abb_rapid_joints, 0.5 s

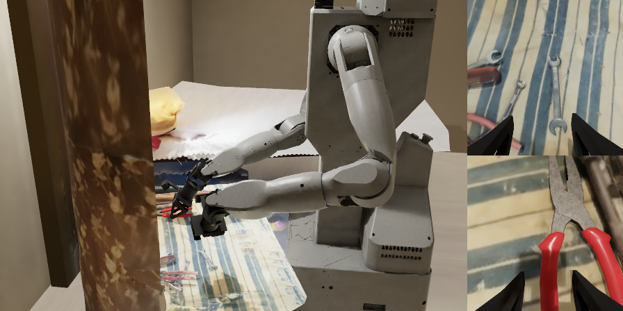R joints -21 -7 44 64 -49 -35 -35, 635 33 19, 56 7 -82, 13 -99 1, 43. L joints -15 50 -5 -96 5 16 54, 442 369 120, 29 -54 -79, -88 -47 -1, 52. Camera 143 1790 923, 13 -93 -34, -99 -14 0
T_ROB_R: MoveAbsJ [-21.3,-6.6,44.5,64.4,-48.8,-34.5,-35.4], vmax, fine, tool0;
T_ROB_R: g_MoveTo 42.8;
T_ROB_L: MoveAbsJ [-15.4,49.9,-5.0,-95.8,5.1,16.2,54.1], vmax, fine, tool0;
T_ROB_L: g_MoveTo 52.0;

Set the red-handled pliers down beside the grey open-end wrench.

T_ROB_R: MoveAbsJ [-21.5,-6.4,44.5,63.4,-48.8,-34.2,-34.6], vmax, fine, tool0;
T_ROB_R: g_MoveTo 43.7;
